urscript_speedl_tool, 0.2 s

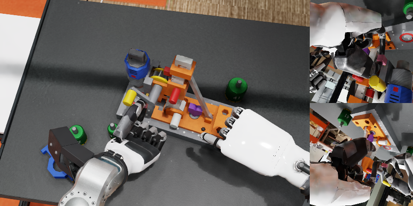R 97 635 208, -51 76 40, -74 -62 25, 28, tips 10 83 183, 0 126 182, -11 82 116, -28 85 117, -46 87 119. L -18 654 291, 35 0 94, -4 -100 2, 12, tips 6 -88 181, -4 -118 178, -16 -84 118, -33 -83 117, -51 -87 118. Camera 765, 0 91 41, 100 0 0

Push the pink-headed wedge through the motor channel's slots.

speedl(in_tool([0.000, 0.000, 0.000, 0.00, 0.00, 0.00]), a=5) # right
rq_move(162) # right
set_thumb([0.000, 0.000, 0.000]) # right
set_index([0.000, 0.000, 0.000]) # right
set_middle([0.000, 0.000, 0.000]) # right
set_ring([0.000, 0.000, 0.000]) # right
set_little([0.000, 0.000, 0.000]) # right
speedl(in_tool([0.000, 0.005, 0.005, 0.08, -0.06, -0.03]), a=5) # left
rq_move(255) # left
set_thumb([0.000, 0.000, 0.000]) # left
set_index([0.000, 0.000, 0.000]) # left
set_middle([0.000, 0.000, 0.000]) # left
set_ring([0.000, 0.000, 0.000]) # left
set_little([0.000, 0.000, 0.000]) # left
